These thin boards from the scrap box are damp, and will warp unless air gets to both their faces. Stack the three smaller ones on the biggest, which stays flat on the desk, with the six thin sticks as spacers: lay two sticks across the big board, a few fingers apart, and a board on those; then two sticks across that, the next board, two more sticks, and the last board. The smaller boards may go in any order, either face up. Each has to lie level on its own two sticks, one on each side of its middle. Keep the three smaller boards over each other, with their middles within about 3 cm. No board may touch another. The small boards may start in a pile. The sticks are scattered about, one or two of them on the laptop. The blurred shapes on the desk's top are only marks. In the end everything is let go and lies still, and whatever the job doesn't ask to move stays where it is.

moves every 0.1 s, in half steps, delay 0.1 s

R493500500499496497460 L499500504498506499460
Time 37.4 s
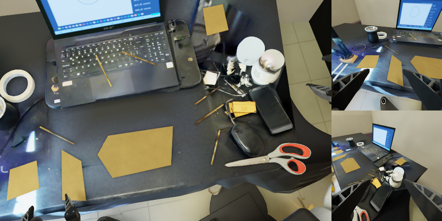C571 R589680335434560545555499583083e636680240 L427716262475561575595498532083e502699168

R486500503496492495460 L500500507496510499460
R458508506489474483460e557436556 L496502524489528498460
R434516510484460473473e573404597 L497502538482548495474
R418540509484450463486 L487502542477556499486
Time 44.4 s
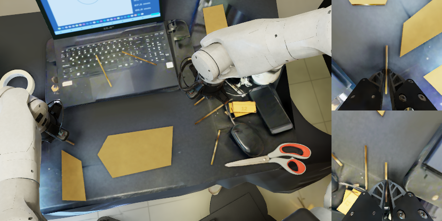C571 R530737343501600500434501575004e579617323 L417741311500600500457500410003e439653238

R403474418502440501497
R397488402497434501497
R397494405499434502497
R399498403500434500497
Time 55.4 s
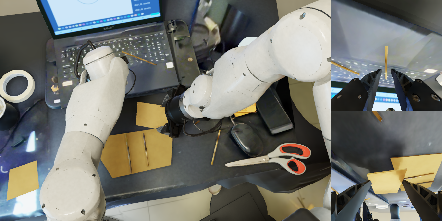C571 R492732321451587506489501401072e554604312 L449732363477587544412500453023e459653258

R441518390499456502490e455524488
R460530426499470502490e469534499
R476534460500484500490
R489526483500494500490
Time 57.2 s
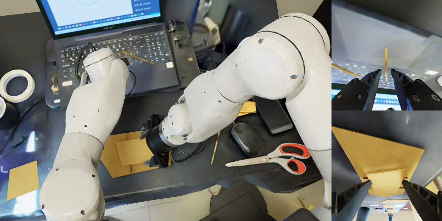C571 R482739301451587491518500402072e543611309 L449734362477587544411500454023e459653258

L500504500
hold
hold
L500502500
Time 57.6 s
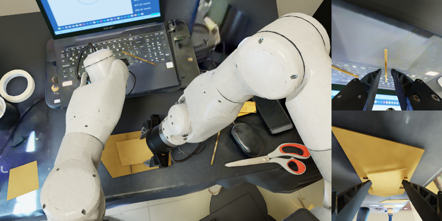C571 R482739301451587491518500402072e543611309 L449734362477587544411500454023e459653258

hold
L500504500
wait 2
L500504500
L500504500
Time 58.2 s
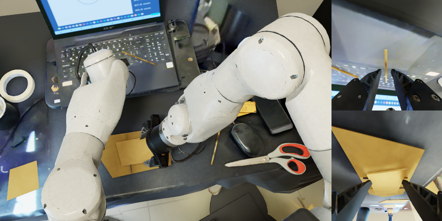C571 R482739301451587491518500402072e543611309 L449734363477587544411500454024e460654258

L499504497
L499506497
L499506497
L500500500
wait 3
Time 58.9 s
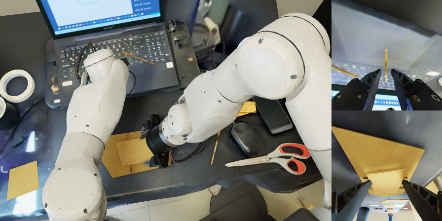C571 R482739301451587491518500402072e543611309 L449734363477587544411500454024e460654258

L500500500500500500476
L500500500500500500476
L501500498500500500489
hold
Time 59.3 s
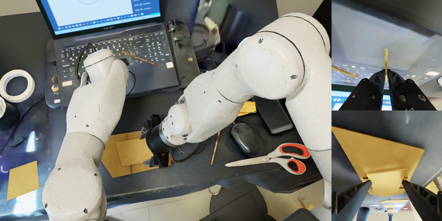C571 R482739301451587491518500402072e543611309 L449734363477587544411500454003e460654258

hold
hold
R500500500500500500514 L500492500
R500498500500500500511 L501486498
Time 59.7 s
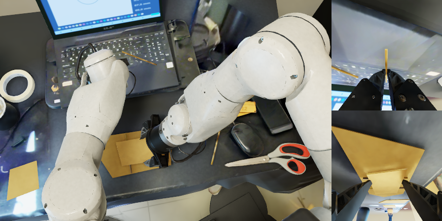C571 R482739301451587492518501402074e543611309 L449734363477587544411500454003e458653257

R501492498500498500508 L508466477500504500498
R501484498 L514446457502506501498
R524466511500494493500 L533454424503512499498
R544452524502490487500 L554472395503520499498
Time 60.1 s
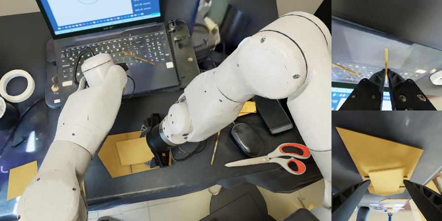C571 R483737301452587491519500402082e544608308 L450729355478587544410499456003e450650251

R577460550507482478460 L556486377501522498498
R604478563510474470460 L559490376501522498498
R617490574514472468460 L556494374502520501498e452508402
R617494576515472469474 L556498374502520501498e462514401
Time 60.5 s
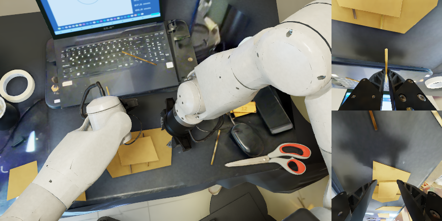C571 R504731313474596489538500408038e549598305 L461727326484587547404499471003e434648229

R618498575515474469487e510484495 L556520377501518498498
R618500572518474469500e507490497 L550534382501518498498
R591510555515480477500 L540544414499512497498
R568522539511484483500 L527542448499508497498
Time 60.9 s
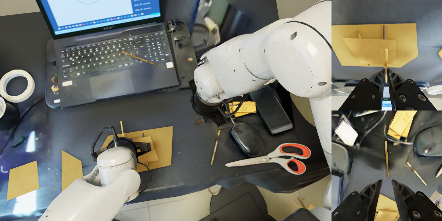C571 R525732326494600497554501416025e550596304 L470733304490587549402500481003e429651214

R537526517504490491500 L510528478
R512522503 L499516494
R500512500 L497502505
L498500503
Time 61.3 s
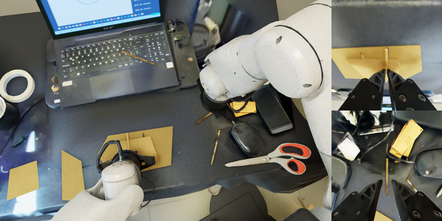C571 R532736330500600500559500419025e548599305 L472738299493587548401501484003e429653211

hold
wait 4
R501502498500500500495 L499498502502498501514
R502504497500500500495 L499498502502498501513
R503514495 L500492500500500500509
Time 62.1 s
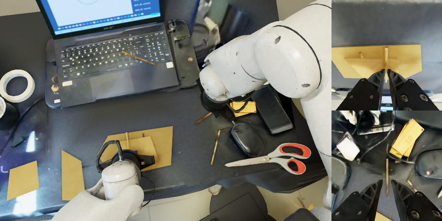C571 R532737330500600500559500419022e547600305 L472738300492587549401500483013e429652211

R505524496 L500484500
R504524498 L471462498494500501500
R502520501 L444448494488500500500
R501510503 L403454494482500498540
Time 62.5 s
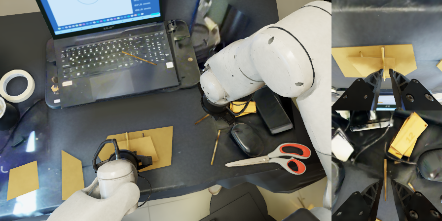C571 R533741329500600500559500419021e547602307 L469734298493589545401500484014e428650209

R501504503 L373472486474500495540
R501502503500500500479 L354484486473496497540
R502500501500500500479 L354492486472496499535
R503500499500500500492 L353496483471498498523
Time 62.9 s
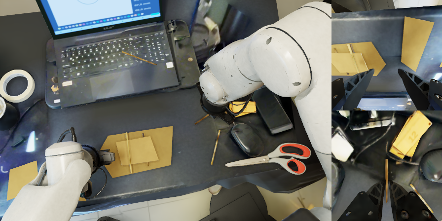C571 R532741330500600500559500419006e547603307 L445730294497597526401501486066e427641205

L352494485471498498509
L352494485471496498500
L338488481470498502500e534412620
L341498480472498503500e542470618
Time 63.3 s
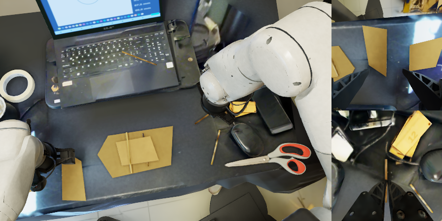C571 R532741330500600500559500419004e547603307 L420731290502600504401503487081e429632218

L351506479472498503500e551524624
L396516487482498502500e541544594
L435522493491498503500e532548561
L469514499
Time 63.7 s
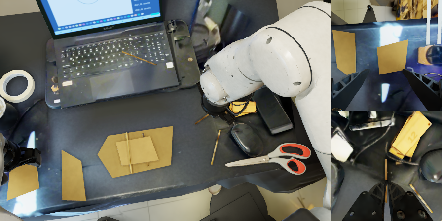C571 R532741329500600500559500419004e547603307 L399734287503599489401502487081e436632236

L491508499
hold
hold
hold
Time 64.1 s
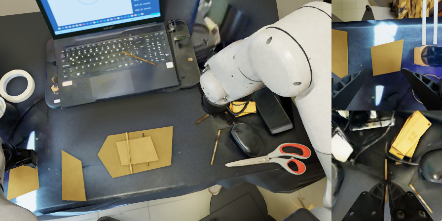C571 R533741329500600500559500419004e547602307 L396736286502599488401500486081e437634239

hold
R498494499 L502502501499502504500
R498486499500502500498 L503504499498502511500
R484462495500518500498 L507510497498500511500
R473444487499530502498 L507518497498502511500
R450452477501546503498 L504520498e508494513
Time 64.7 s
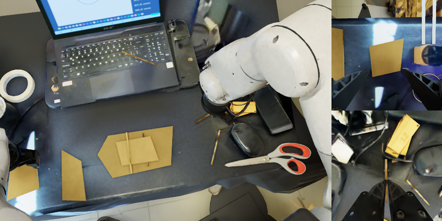C571 R531735328501600500548499413004e548599305 L396738286494599487401492487081e437633238

R440468471502562501498 L504518498e513496520
R433484464499564502498 L491504496
R434494466501564503498 L487498498
R434498466501564503498 L491500499501500498500
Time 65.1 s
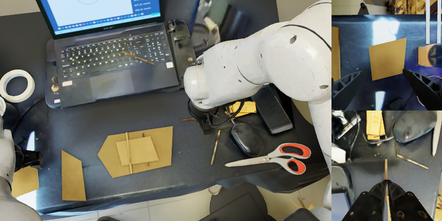C571 R521731322500600500506500400004e548595303 L397740286494599487401492487081e438634240

R433498464499564502498e491512503 L494504498501500496500
R432498465499564502498e486514503 L495506497500500493500e512518518
R431500462499566502498 L496506499500500488500e515524521
R435500465500566500498 L492504497
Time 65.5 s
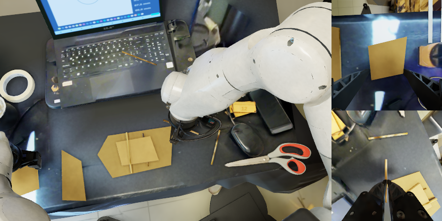C571 R508731316500600500456500410004e545597302 L397741286501599488401499487081e440636242

R435498465499564502498 L491504496
R434498466501564503498e479520496 L498504496499500502484
R434500466502566501498e483524504 L498504496499500502484
R434506462499564502498 L499504494499500502490
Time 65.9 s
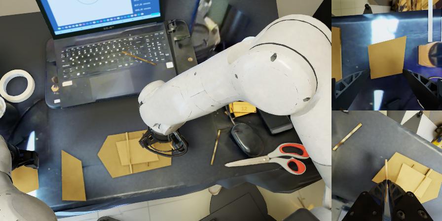C571 R496731309501600501417501444004e539601300 L396740287502599488401501487074e441638243

R437512464499560502498 L501504496499500502494
R454524472499542502498 L503506495e506494509
R467534481499526502498e489546517 L503506495e508496510
R485528490499514502498e499538521 L502504494
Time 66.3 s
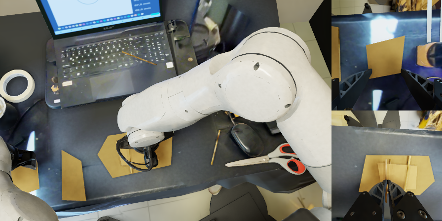C571 R486735304500600501402500478004e535607300 L395740286501599489401500486069e441637244

R491520492 L503504495
R494508498 L503504495
R494504501 L502504497
R494500501 L502504497
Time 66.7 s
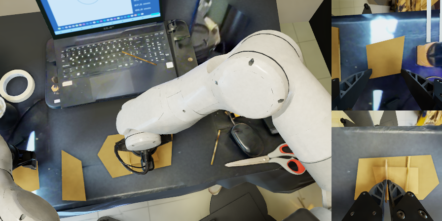C571 R485738302500600500402500482004e535612302 L395740286501599489401500487068e441637244

R496500499 L502504497
R496500499 L502504497
R496500499 L502504497
L502504497
L502504497
L502504497
L502504497
R500498500500500500514 L502502497
R500498500500500500512 L502500497
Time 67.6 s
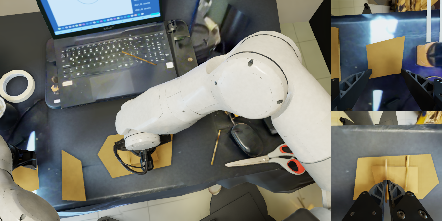C571 R485738303499600500402499482005e534612302 L395740286501599489401500487068e441637244

R500492500500500500508 L502496497498500499514
R502484501 L501490496500500500514
R528468501500506500500 L503490499500500507509
R552454501500512500500 L504490501500500512500
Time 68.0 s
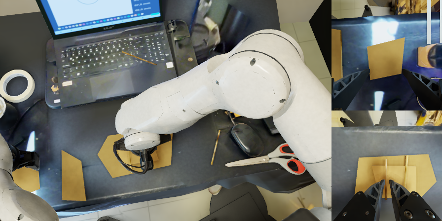C571 R486736303499600500401499483014e536610303 L396740286500599488401499487081e442635245

R592462502500522500510e573452531 L513494502498500511500e511462509
R622478503500530500510e591460540 L510496499500500512500e514464512
R640492498497532498506 L503496499499502509500
R644498499497534498500 L501496498
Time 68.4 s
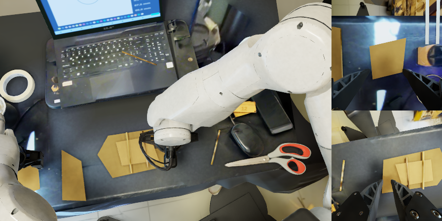C571 R505730304499600501400499501023e550601308 L398739286493599487401491487081e443628245

R638508501499532497500 L497496501
R630514499499530497500 L497496501
R589524499498522499500e562516529 L497496501
R552532498498512499500e536530526 L496496502e513496513
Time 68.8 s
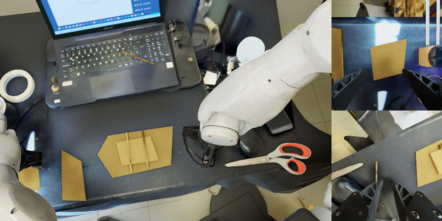C571 R531732305499600501403499523023e566598313 L398739286492599487401491488081e443628246

R522524495 L497498501e513496516
R510512495 L497496501
R503504499
hold
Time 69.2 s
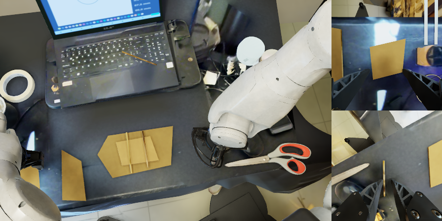C571 R535736304499600500404499527023e569602316 L398739286492599487401490488081e444627247

hold
hold
hold
hold
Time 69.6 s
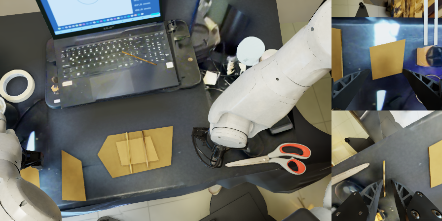C571 R535736304499600500404499527023e569602316 L398739286492599487401490487081e445627247

hold
hold
L499502502
L499504502
L498508503
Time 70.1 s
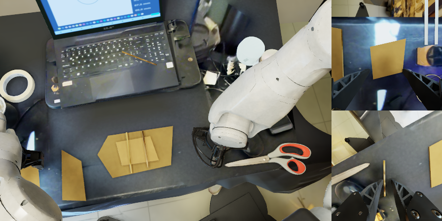C571 R535736304499600500404499527023e570602316 L398739286492599487401490487081e445627247

L499510504
L499506504
Le510504511
L496502499e511506512
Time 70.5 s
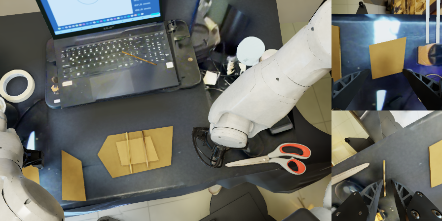C571 R535736304499600500404499527023e570602316 L398740287492599487401490487081e445629248

L488502497
L491502496
L494502498
L494502498
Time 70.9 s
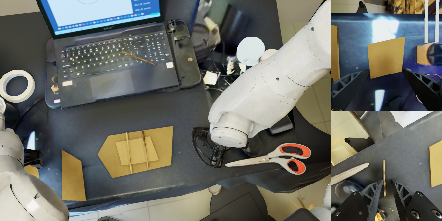C571 R535736304499600500404499527023e570602316 L397740287492599487401490488081e446629250

L494502498
L497502498
L498502496
L498502496
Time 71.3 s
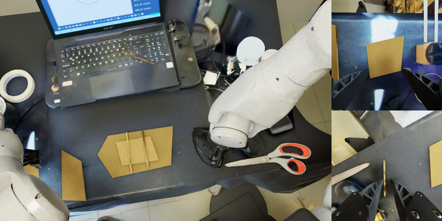C571 R535736304499600500404499527023e570602316 L396740287492599487401490488081e446630250

L498502496
L498502496
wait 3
L500500500499500497500
L500502500501500496500
L498504499502500489500
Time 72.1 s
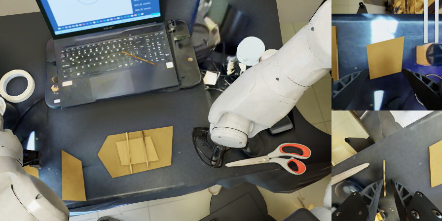C571 R535736304499600500404499527023e570602316 L396740286493599487401491488081e446631249

L498506499501500484500
L494504501502500489500
L496502502
hold
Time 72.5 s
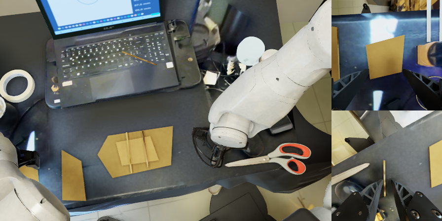C571 R535736304499600500404499527023e570602316 L395741287500599488401498488082e445636248

L504502498
L504502498499500497484
L504502498499500497484
L503502499499500497490
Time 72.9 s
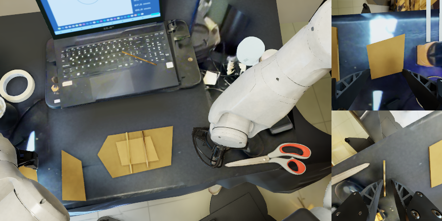C571 R535736304499600500404499527023e570602316 L395741286500599488401499488072e445636248

hold
L503502499
L503502499
L503502499
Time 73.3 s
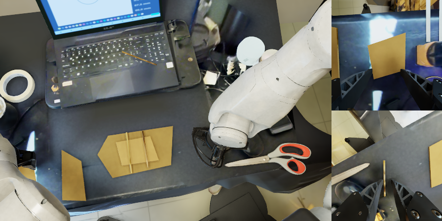C571 R535736304499600500404499527023e570602316 L395741286500599488401499488066e445637248

L503502499
L503502499
L503502499
L503500499499500502500
L503500499499500504500
L503498499497500508500
L504496501498500511500
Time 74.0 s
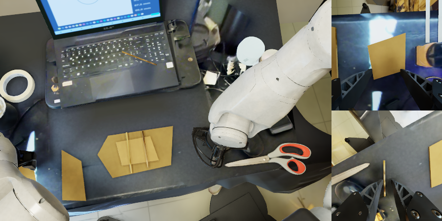C571 R535736304499600500404499527023e570602316 L395741286498599488401497487066e445635248

L502498501500500507517
L503500499499500502517
L501500496500494500510
L498500492500488500500
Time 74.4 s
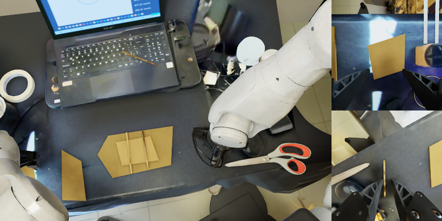C571 R535736304499600500404499527023e570602316 L395740286495599487401493486080e445632249

L497500493500490500500e506498506
L496500495e509498508
L493500496
L491500496
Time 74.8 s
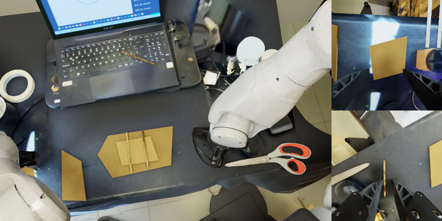C571 R535736304499600500404499527023e570602316 L395740285496599487402494481081e446633249

L492500497
L492500497
L492500497
L493500496500498500500
